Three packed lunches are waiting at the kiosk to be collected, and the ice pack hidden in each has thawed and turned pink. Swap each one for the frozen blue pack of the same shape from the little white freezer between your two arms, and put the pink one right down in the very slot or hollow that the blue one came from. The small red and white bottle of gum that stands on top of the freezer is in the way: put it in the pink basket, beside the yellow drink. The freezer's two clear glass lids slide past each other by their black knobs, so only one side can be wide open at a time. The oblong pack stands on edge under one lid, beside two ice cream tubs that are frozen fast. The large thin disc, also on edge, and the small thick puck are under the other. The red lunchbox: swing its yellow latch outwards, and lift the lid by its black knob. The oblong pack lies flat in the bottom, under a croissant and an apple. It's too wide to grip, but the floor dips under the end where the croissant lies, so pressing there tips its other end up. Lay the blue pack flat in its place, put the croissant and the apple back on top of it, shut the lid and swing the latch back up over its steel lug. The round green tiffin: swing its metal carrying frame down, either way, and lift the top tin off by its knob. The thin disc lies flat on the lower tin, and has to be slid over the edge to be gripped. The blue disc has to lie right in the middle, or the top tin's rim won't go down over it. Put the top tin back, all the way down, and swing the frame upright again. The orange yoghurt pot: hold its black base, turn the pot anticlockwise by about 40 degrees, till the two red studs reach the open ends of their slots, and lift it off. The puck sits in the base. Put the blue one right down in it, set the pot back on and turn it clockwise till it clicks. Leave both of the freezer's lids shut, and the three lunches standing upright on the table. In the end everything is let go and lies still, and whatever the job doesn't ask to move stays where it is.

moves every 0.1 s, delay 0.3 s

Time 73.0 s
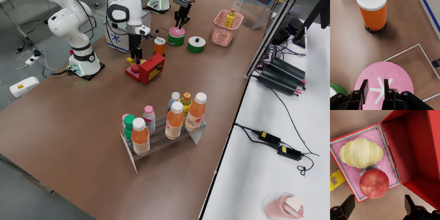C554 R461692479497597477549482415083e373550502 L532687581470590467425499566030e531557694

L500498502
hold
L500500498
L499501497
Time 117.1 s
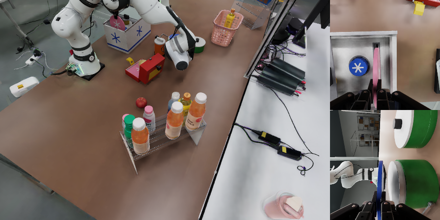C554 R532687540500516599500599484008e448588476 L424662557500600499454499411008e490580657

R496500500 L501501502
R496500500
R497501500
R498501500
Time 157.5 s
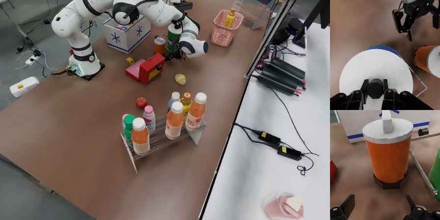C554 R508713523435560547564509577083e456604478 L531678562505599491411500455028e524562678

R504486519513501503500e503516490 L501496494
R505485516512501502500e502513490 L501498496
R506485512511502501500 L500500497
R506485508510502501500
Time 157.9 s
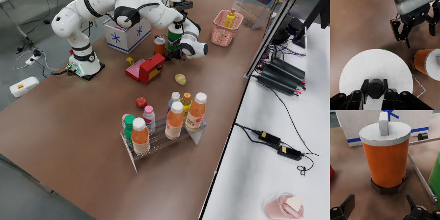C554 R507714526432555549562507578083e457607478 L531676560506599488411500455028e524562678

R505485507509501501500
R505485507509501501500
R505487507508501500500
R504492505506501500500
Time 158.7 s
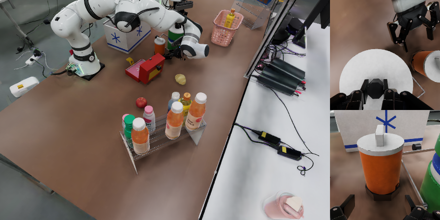C554 R509710529433550555563501577083e458610476 L531675559507599487411500454028e524562678

hold
hold
hold
hold
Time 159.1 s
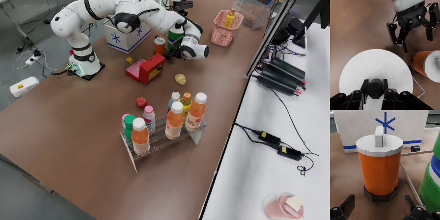C554 R509710530433549555563500577083e458611475 L531676560507599488411500454028e524562678

hold
hold
hold
hold
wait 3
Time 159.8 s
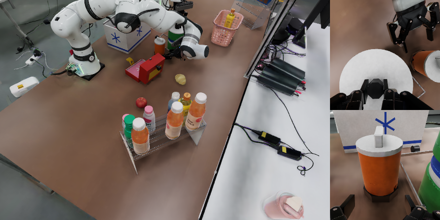C554 R509710530433549555563500577083e458611475 L531676559506599488411500454028e524563678

hold
L500502501
L499505501
R500500499499500500492 L499507501
R500500499499500500492 L499509500
R500500499499500500504 L499510500
R500499499499500500511 L500511499
R500499500499500500510 L500511499
L500511498
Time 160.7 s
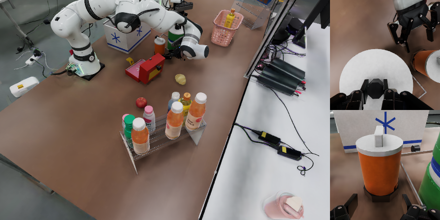C554 R509710530432549555563500577076e458611476 L531678560506599489411501455028e525563677

L500511498
L500512499
L501513499
L501513499
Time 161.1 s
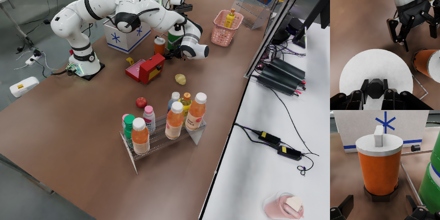C554 R509710530433549555563500578087e458611476 L531680560506599489411501455028e525564676

L501509499
L501505499
L501502499
L501502500
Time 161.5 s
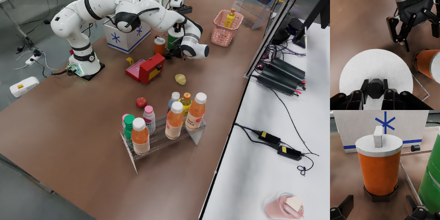C554 R509710530433550555563501577087e458610476 L531683560506599489411501455028e526565675

L500502501
L500502501
L500502501
L500502501
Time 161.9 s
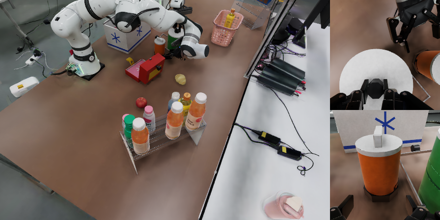C554 R509710530433550555563501577087e458610476 L531684559506599489411500455028e526566674

L500502501
L500502502
L500502502
L500502502
L500502502
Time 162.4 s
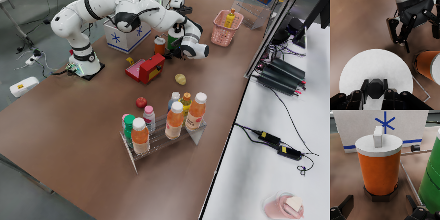C554 R509710530433550555563501577087e458610476 L531684559506599488411500455028e526565675

L500502502
L500502502
L500502502
L502501504
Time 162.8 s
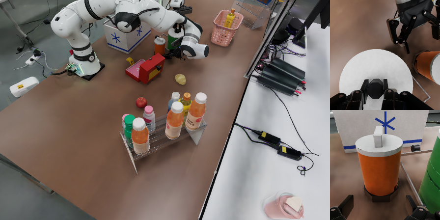C554 R509710530432549555563501577087e458610476 L531684559506599487411500455028e526565675

L505501506
L507501509
L509501511
L512500513
L514500515
L513500515
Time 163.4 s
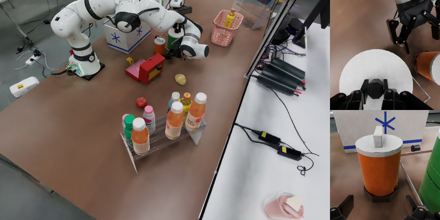C554 R509710530432550555563501577087e458610476 L531684559507599486411500455028e526565675

L513500515
L512500514
L511500513503500501490
L511500513503500501490
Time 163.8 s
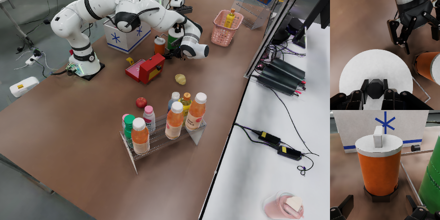C554 R509710530432550555563501577087e458610476 L531684559507599485411499455028e526565676

L511500513503500501490
L511500513503500501490
L511500513503500501490
L510501513503501500527
L509501512503501500527
L508501512503501500527
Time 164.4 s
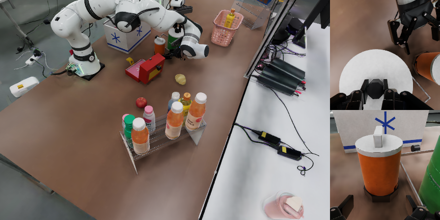C554 R509710530432550555563501577087e458610476 L532684559506599485411499454028e526564676

L504499509503502500517
L499498506
L496497504
L496497503
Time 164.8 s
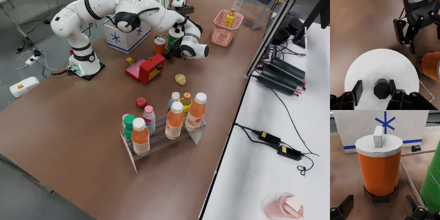C554 R509710530432550555563501577087e458610476 L535684561506599486411499454055e526564677

L496498502
L497498500
L498499499
L498499499
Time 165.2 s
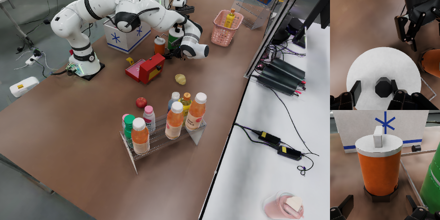C554 R509710530432550555563501577087e458610476 L535684563506599488411500455054e526564677

L498499499
L498499499
L498499498
L499489498
L499479498
L497473496499499500500
L495471493498498499500
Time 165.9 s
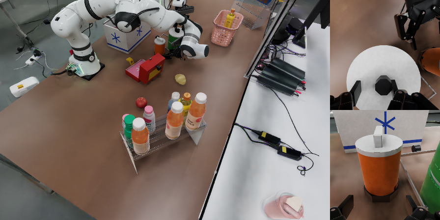C554 R509710530433550555563501577087e458610476 L534684563506599489411500455054e526563678

L483474484497494499500
L472478476497491499500
L463482470497488499500
L457491465496486499500
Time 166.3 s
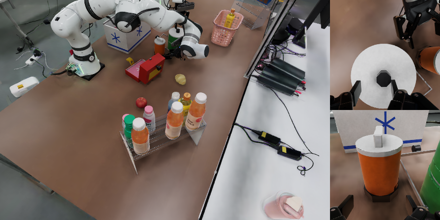C554 R509710530433550555563501577087e458610476 L534677564507599489411501455054e524561680

L457498461496485498500
L461506460496485497500
L463512457496484497486
L463516455496484497486
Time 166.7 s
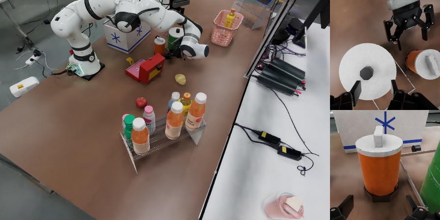C554 R509710530433550555563501577087e458610476 L523671560508599487416500446054e520561679

L465518455496485498488
L474516460497489498500
L479516463497490498500
L484515466497491498500
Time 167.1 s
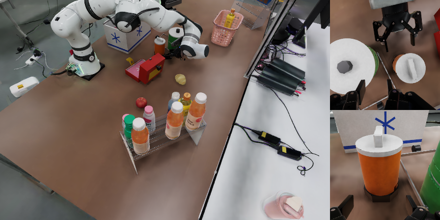C554 R509710530433550555563501577087e458610476 L510671553513598486425501434040e516563674

L485515468497491498500
L485515470497492498500
L486514472497493498500
L488514473497494498500
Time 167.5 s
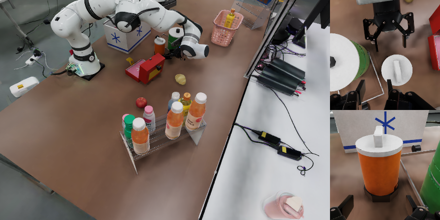C554 R509710530433550555563501577087e458610476 L504673548515598487429501430040e514567669

L490513475497494498500
L491513475497494498500
L491513476497494498500
L492513476497495498500
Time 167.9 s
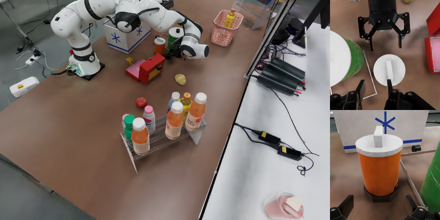C554 R509710530433550555563501577087e458610476 L500674545516598487433501426040e513569666

L494513478497496498500
L496512480498496498500
L498511481498496498500
L498511482498497498500
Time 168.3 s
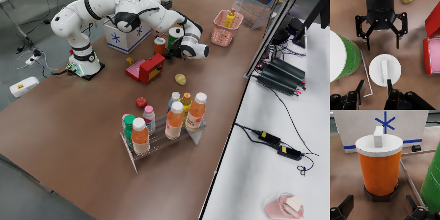C554 R509710530433550555563501577087e458610476 L498675544516598487434501425040e512570664

L498511482497497498500
L497511482497497498500
L496510484498498499500
L497508486
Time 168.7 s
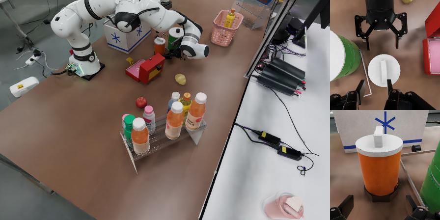C554 R509710530433550555563501577087e458610476 L498675543517598487435501424040e511572663

L499504490
L502500495
L502497499
L501496502
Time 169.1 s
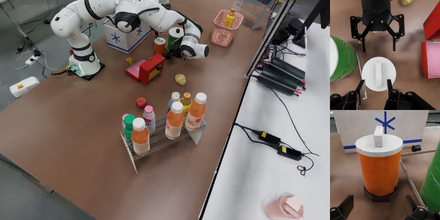C554 R509710530433550555563501577087e458610476 L497678540518597486436501423040e511574660

L500497503
L500498504
L500498504
L500498504
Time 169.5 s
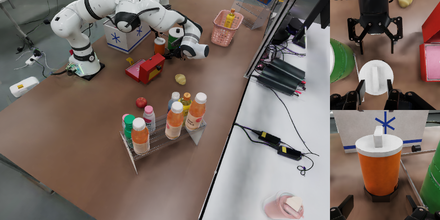C554 R509710530433550555563501577087e458610476 L498678538518597485437500423040e511575659

L500498504
L500498504
L500498504
L500498504
L500499504
L500500504
L500500503
hold
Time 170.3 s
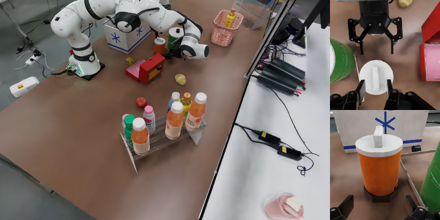C554 R509710530433550555563501577087e458610476 L498678538518597485437500423040e511575660

hold
hold
hold
hold
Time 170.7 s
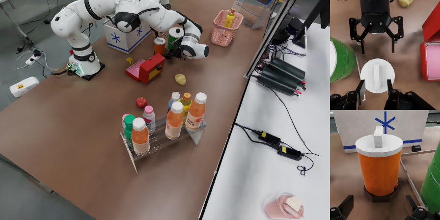C554 R509710530433550555563501577087e458610476 L497678539519597485436501423040e511574660

hold
hold
hold
R493503506499500498500 L500506498500499500500
